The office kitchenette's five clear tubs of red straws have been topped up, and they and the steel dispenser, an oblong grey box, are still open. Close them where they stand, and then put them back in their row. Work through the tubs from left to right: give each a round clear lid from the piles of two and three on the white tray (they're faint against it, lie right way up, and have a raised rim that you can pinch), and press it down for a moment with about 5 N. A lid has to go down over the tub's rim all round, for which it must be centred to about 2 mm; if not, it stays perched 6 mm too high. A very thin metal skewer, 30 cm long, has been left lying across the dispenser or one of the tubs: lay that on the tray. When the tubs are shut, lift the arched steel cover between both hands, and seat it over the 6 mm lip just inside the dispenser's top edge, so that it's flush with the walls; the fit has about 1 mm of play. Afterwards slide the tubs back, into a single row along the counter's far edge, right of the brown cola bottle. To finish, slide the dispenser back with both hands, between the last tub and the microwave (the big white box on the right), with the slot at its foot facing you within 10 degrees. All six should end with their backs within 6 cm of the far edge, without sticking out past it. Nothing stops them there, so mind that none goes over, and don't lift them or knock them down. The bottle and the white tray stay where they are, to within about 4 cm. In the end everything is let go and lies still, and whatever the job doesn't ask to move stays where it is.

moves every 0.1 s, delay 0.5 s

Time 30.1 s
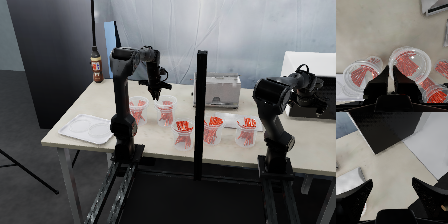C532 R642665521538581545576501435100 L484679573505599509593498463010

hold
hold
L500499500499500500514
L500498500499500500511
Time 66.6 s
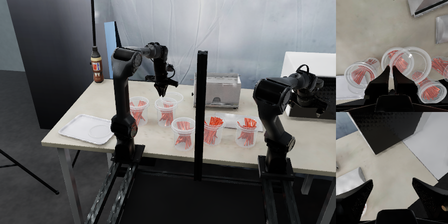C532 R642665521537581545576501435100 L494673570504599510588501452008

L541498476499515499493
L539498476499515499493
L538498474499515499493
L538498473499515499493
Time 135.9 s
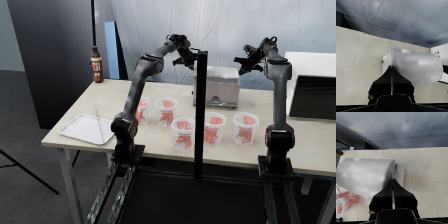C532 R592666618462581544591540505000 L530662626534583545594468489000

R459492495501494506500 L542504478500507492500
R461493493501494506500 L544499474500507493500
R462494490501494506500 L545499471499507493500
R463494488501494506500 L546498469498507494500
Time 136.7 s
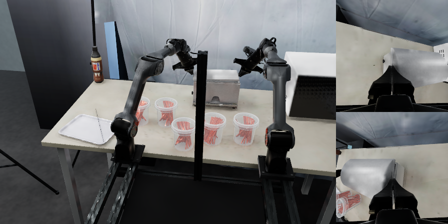C532 R592668617462582543592540504000 L530668625534583543594468488000

R463493492503494506500 L545492472499507493500
R464492491504494505500 L546491472501507493500
R464493490504494505500 L546490471503507493500
R465493490505494505500 L547489472504507492500
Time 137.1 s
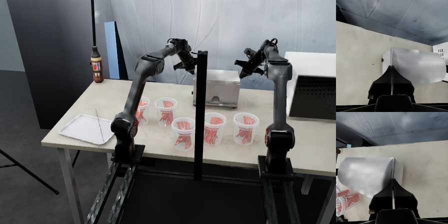C532 R593670614462583541592540504000 L532667623534584543594468488000

R464492492507494504500 L546496476507508492500
R463491495510494504500 L546502479510508491500
R459490497508494504500 L542502480508508491500
R455489498505494504500 L538499481505508492500
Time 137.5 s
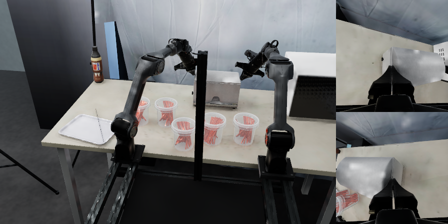C532 R594671613462581545592540506000 L532667622533584544594469489000

R452488498502494505500 L535496482503508493500
R449488498501493505500 L532496482501507494500
R449488497501493505500 L532496482501507494500
R452491496501493505500 L535499481500507494500
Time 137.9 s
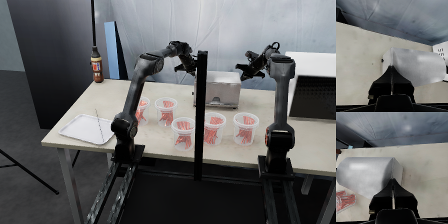C532 R594671612463578551592538509000 L532669621534580550594468486000

R454493495500493506500 L537501481500506494500
R456496495500493506500 L539503481500506494500
R456497495500493506500 L540504480500506494500
R456496494500493506500 L539504480500506495500
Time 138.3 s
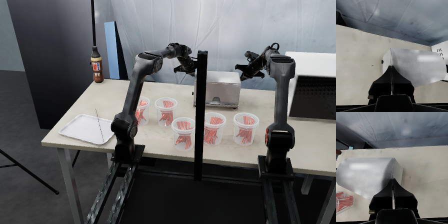C532 R593671613464577552592537510000 L531669621536578551593468484000

R456496494499494506500 L539504480499506495500
R456496493499494506500 L539504480499506495500
R456496493499493506500 L539504479499506495500
R456495493499493505500 L539504479499506495500
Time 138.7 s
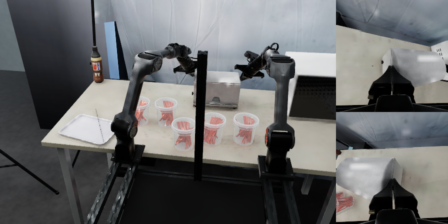C532 R593671613464577553592537510000 L531669622536578552593467484000

R456495493499493505500 L539504480499506495500
R456495493498493505500 L539504479499507495500
R456496493498493505500 L539503479499507495500
R469496495499495504500 L527503486499505497500
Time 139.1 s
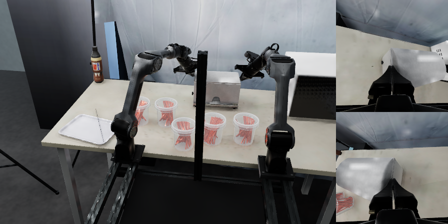C532 R593671614464576554592537510000 L531669622536577552593467484000

R482497497500497502500 L516503492499503498500
R494498498500499500500 L504502497499501499500
R506498500501501499500 L492501503500499501500
R512498499 L487502503
R517498499 L481502503
R521494498 L476499503
R528490499 L475496503
R528494497500504497500 L473493493499500501500
R525497495500506495500 L471493484498500503500
R520501492499508492500 L471493474497499504500
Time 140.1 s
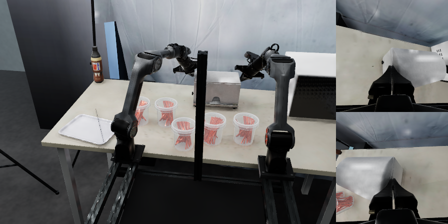C532 R594672613463577552592537511000 L529669622536578552593468484000

R518501490499509491500 L472494469496499505500
R516498490501510489500 L472496465496499506500
R513496490502510488500 L472497464496499507500
R510495490503509488500 L472499463495498507500
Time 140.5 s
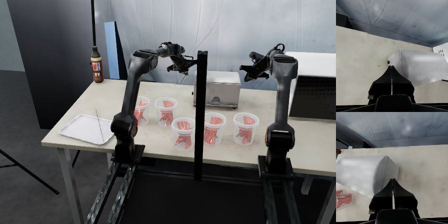C532 R600673611464578551593537509000 L520666621534578553594469485000

R508494490504509488500 L473500463495498506500
R504492489506508488500 L473502462495498506500
R502491489508507488500 L473502462496498507500
R498489489510505489500 L473503462496497507500
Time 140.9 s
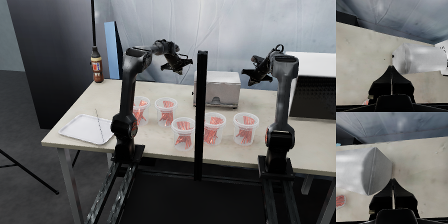C532 R604676605476584549596528500000 L512662611530580552595473485000

R495488490511503490500 L473504462496497507500
R491487491512501492500 L474506461496497507500
R489487492512500493500 L473507461496497507500
R487487493512498495500 L472509462496497507500
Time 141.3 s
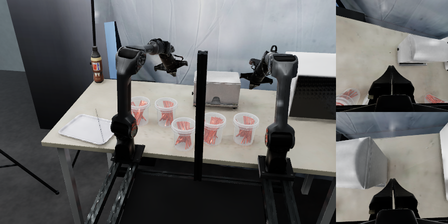C532 R604678599490586550598516493000 L504660600524583551597479488000

R486487494512497496500 L472510462497497507500
R484487494512496497500 L472511463497497508500
R483487494512496497500 L471512463497497508500
R483488493512495499500 L470514464497496508500
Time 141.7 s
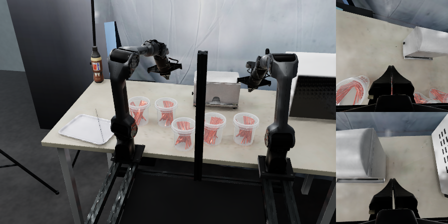C532 R600679594498583555599507493000 L495659588517585550599485492000

R483488493512495499500 L470515465498496507500
R483489493511494499500 L470516466498496507500
R482489493511495500500 L469517467498496508500
R483490492511494501500 L469519468498496508500
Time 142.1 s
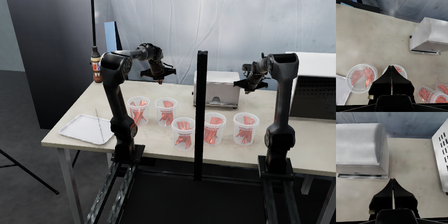C532 R595679589499579561600504497000 L486660577510586550600492495000

R483491492511494501500 L469521468499495508500
R488489497509496501500 L478516478498496506500
R490489497509496501500 L480516481499497505500
R491489497509497500500 L481515482499497505500
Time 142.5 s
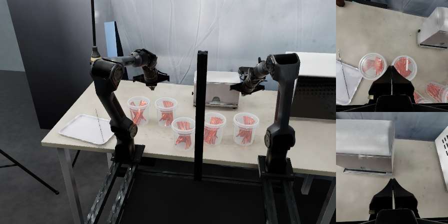C532 R590680585496576565600502503000 L477663566502586551600498498000

R490490496509496500500 L481517482499497505500
R492489499508498500500 L486513487498498504500
R494489500507499500500 L487512489498498503500
R496489500507499500500 L489512489498499503500
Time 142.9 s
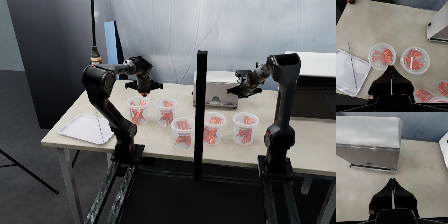C532 R586680581493572569600503508000 L470667559495585552600504502000

R497489500507499500500 L489513490498499503500
R497489501507499500500 L490512491498498503500
R498489501507499500500 L491511493499498503500
R498489501507500500500 L492510493
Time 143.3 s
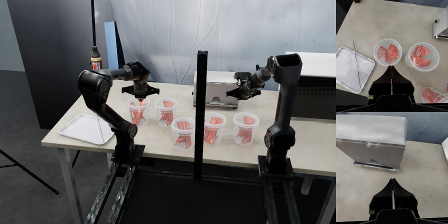C532 R584681578490570570599503511000 L466670555492584553600507504000

R498489501507500500500 L492510493
R498489502507500500500 L493509494
R499488504506500500500 L496507496
R500487505506500500500 L497505497
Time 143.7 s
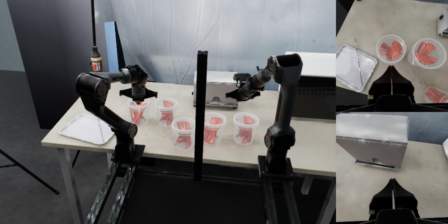C532 R583682577490569571599502512000 L463673553490584553599509505000

R500487505506500500500 L498504498
R500487505506500501500 L498504498
R500488505506500501500 L498505498
R500490504504500501500 L498505498
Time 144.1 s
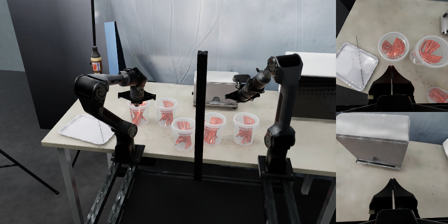C532 R582682575490568572599501513000 L461674551489584553599509506000

R500494503 L498504498
R501497501 L499502499
R501498501
hold
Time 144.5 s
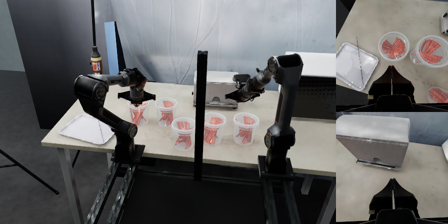C532 R582681576489566574599501513000 L461675551489584553599509506000

hold
hold
L500515502500500501540
L501530504500500501540
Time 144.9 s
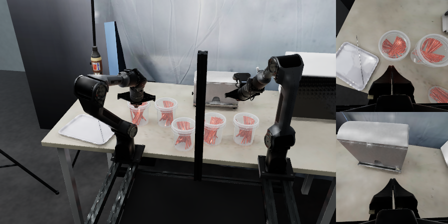C532 R582679577489565575599501514000 L461675551489584553599510506000

L503540506500499500540
L504543508500500499533
L505542511500500499520
L505537511501500499508
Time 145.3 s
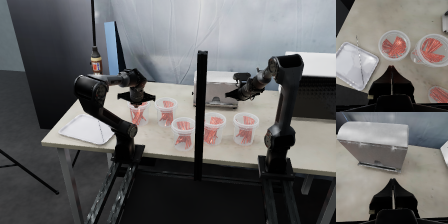C532 R582679577489565575599501513000 L461676551488584553599510506011

L503528517
L500521522
L496512526
L494505527
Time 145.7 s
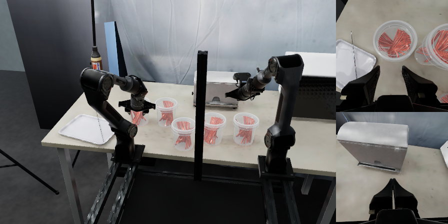C532 R582679577489565575599501513000 L461690553487584553599512505063

L490499534501496498500
L486498539501493498500
L484498543502487496500
L485498545503482494500
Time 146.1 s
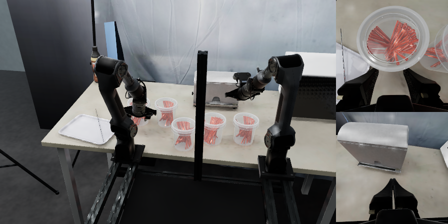C532 R582679577489565576599501513000 L461698558487584552599511505064

L490498531502486495500
L490498531502484495500
L488499534502481495500
L489499529502484496500
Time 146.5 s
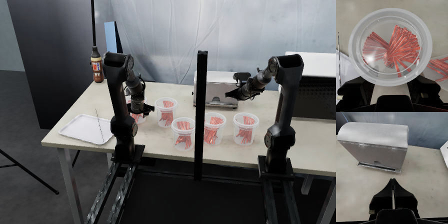C532 R582679577489565576599501513000 L457698569486584552599509512064

L485499530501486498500
L482500533501487499500
L480500535500488499500
L479499537500491500500
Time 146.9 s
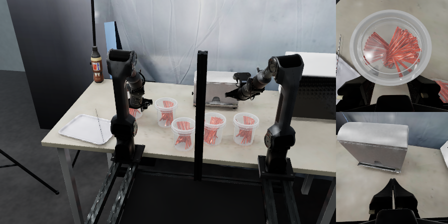C532 R582679577489565575599501513000 L454698581483584551596502528064

L477499537500494501500
L478499536500495501500
L477499536499497501500
L477499537
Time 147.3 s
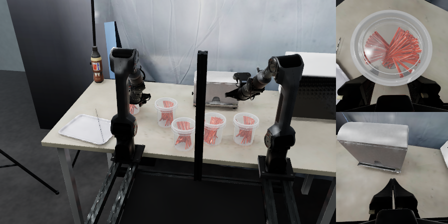C532 R582679577489565575599501513000 L450698592479584551592499540064

L478500536
L478500536
L478500536
L479500535500498500500
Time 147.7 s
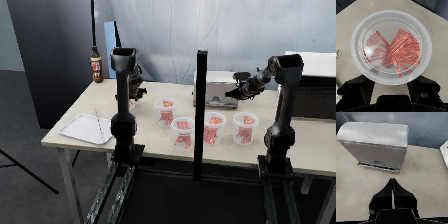C532 R582679577489565575599501513000 L444698604477583550590499544064

L479499535
L479499537
L480499536
L480500536501499501500
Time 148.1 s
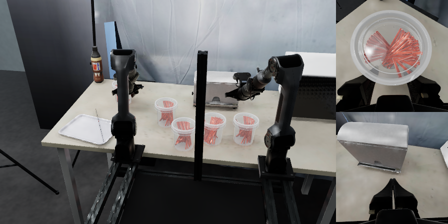C532 R582679577489565575599501513000 L437698617476583550590500544064

L479500536502500501500
L480500535503500501500
L479500536505501502500
L479501536507502503500
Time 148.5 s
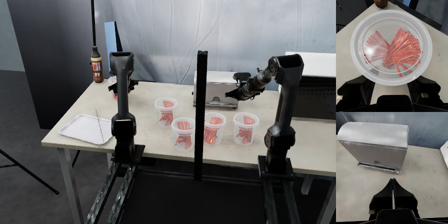C532 R582679577489565575599501513000 L430698629475583550589500545064

L480501535508503504500
L480500537512505505500
L480498538513506506500
L482496536513506505500
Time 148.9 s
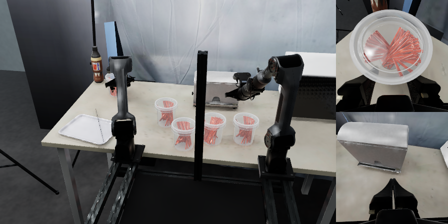C532 R582679577489565575599501513000 L424699641474581553590500544064

L488495524509504504500
L491494520508502503500
L492494519507501502500
L492494520507501501500
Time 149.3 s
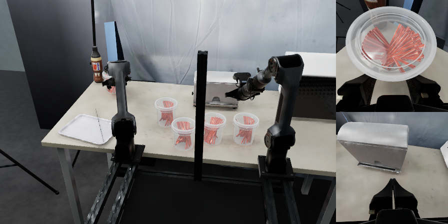C532 R582679577489565575599501513000 L417701651473574561591500541064

L493494518507501501500
L495494513505501501500
L496495511504500500500
L496494511504500500500
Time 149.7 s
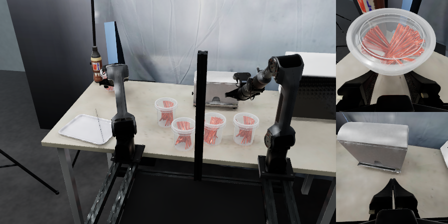C532 R582679577489565575599501513000 L413702658472568567593501537064

L496494511504500500500
L495495511504499500500
L495495511503499499500
L497495508
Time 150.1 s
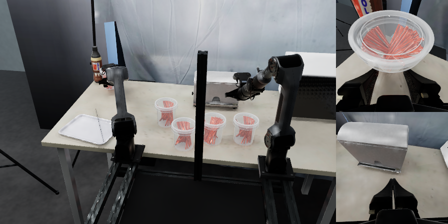C532 R582679577489565575599501513000 L411702662472565570593501536064

L498496504
L499497502
L499497501
L499497501
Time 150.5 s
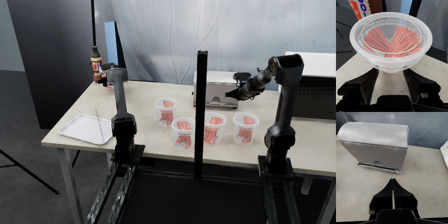C532 R582679577489565575599501513000 L410702665472563573593501536064

L499497501
L499497501
L499498501
hold
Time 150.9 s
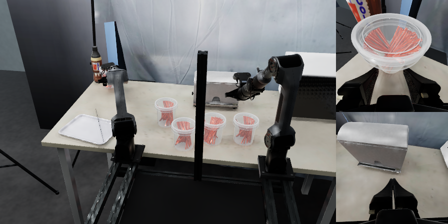C532 R582679577489565575599501513000 L410702666472563573593501535064

hold
hold
hold
R502495497499500499540 L513495494
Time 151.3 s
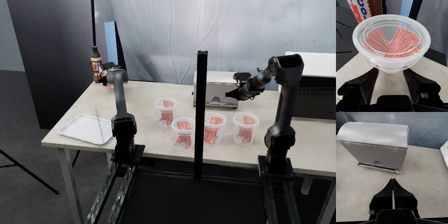C532 R582679577489565575599501513000 L410701666472562573593500536064

R504489493498499499540 L526490489499500500500
R505486492497499498540 L533487487
R507486490497500499533 L543479490501501499500
R507487489496499498519 L546477490501502499500
R507488488496499498507 L544478489
